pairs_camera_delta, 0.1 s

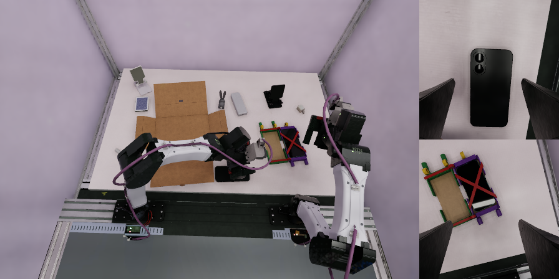R 397 -7 816, 19 -32 93, 97 22 -12, 85. L 131 109 926, 63 35 69, 7 86 -50, 87. Camera 930, 0 -49 -87

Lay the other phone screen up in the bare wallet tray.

R: position x=+0 y=-5 z=-4 rotation rx=+1.5 ry=+0.2 rz=-0.7 grip=+1 | L: position x=-3 y=+5 z=+4 rotation rx=-0.1 ry=-0.1 rz=+1.1
